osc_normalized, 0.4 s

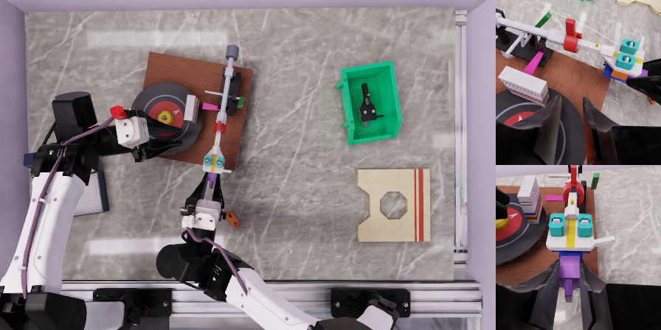R 332 85 133, 98 -15 -11, -16 -99 -1, 20. L 419 160 157, 15 -95 -26, -97 -19 14, 24. Camera 359 1 856, 0 1 -100, 0 -100 -1

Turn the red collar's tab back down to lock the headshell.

[0.028, -0.004, -0.001, 0.001, 0.012, 0.003, 1.00, 0.000, 0.000, 0.000, 0.000, 0.000, 0.000, 0.43]
